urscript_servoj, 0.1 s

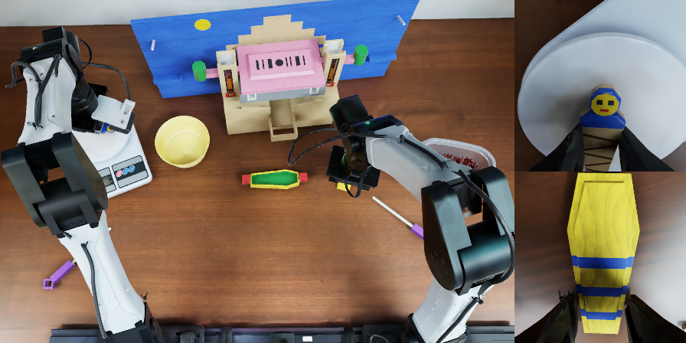R joints 17 111 68 -45 2 34, 336 -147 15, 6 -2 -100, -27 -96 0, 31. L joints 16 136 120 -72 -4 117, 449 397 59, 1 7 -100, -99 15 0, 27. Camera 29 38 895, 35 1 -94, -1 -100 -1
servoj([0.3007, 1.9383, 1.1929, -0.7807, 0.0345, 0.5991]) # right
rq_move(171) # right
servoj([0.2771, 2.3822, 2.0956, -1.2492, -0.0684, 2.0424]) # left
rq_move(181) # left

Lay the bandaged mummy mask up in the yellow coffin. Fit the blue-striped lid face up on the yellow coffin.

servoj([0.2995, 1.8775, 1.2607, -0.9075, 0.0425, 0.5874]) # right
rq_move(255) # right
servoj([0.2767, 2.3876, 2.2289, -1.3834, -0.0673, 2.0417]) # left
rq_move(255) # left
